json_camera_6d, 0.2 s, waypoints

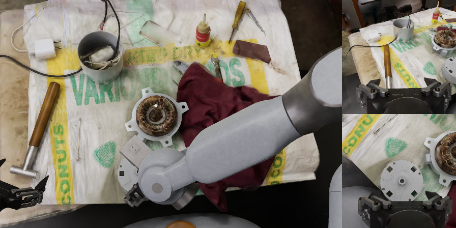R -53 152 1155, -15 16 98, 68 -70 22, 102. L -307 115 1065, 26 -40 88, 93 34 -12, 101. Camera 1175, 0 -32 -95
{"right": {"position": [-0.053, 0.152, 1.155], "rotation": [-0.722, -0.692, 0.002, 0.675, -0.704, 0.222], "gripper": 0.102}, "left": {"position": [-0.307, 0.115, 1.065], "rotation": [0.251, -0.850, -0.462, 0.934, 0.339, -0.117], "gripper": 0.101}}

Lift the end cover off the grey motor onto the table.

{"right": {"position": [-0.048, 0.146, 1.102], "rotation": [-0.719, -0.694, -0.007, 0.675, -0.701, 0.231], "gripper": 0.102}, "left": {"position": [-0.308, 0.117, 1.066], "rotation": [0.254, -0.853, -0.457, 0.933, 0.340, -0.116], "gripper": 0.102}}
